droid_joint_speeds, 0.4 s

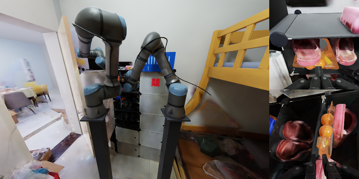R joints -20 -120 -124 32 44 -66, 513 137 178, 88 32 -36, 33 12 93, 16. L joints -56 -75 -122 -199 -50 -155, 479 253 272, 88 -21 -42, -24 -97 0, 0. Camera -562 6 387, 95 0 -30, 0 -100 0

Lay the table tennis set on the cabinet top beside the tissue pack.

[-0.08, -0.05, 0.12, -0.09, 0.09, -0.02, 0.82, 0.00, 0.00, 0.00, 0.00, 0.00, 0.00, 1.00]
